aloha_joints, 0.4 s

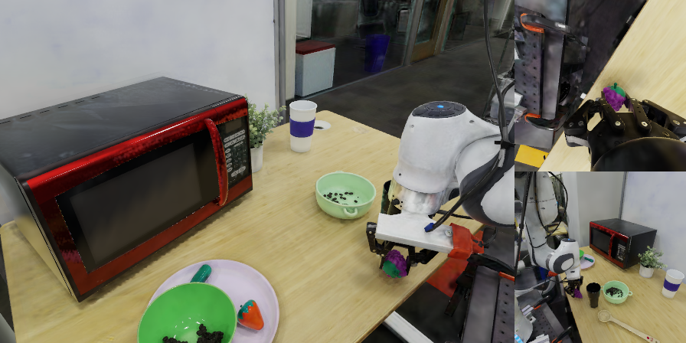R joints -9 7 11 -167 -14 175 89, 324 36 25, 0 1 -100, 96 27 0, 44. Camera 270 579 565, 50 -68 -54, -81 -58 -2
[-0.149, 0.114, 0.189, -2.918, -0.245, 3.047, 1.551, 0.50]

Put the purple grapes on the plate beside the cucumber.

[-0.176, 0.004, 0.396, -2.713, -0.053, 2.731, 1.461, 0.23]
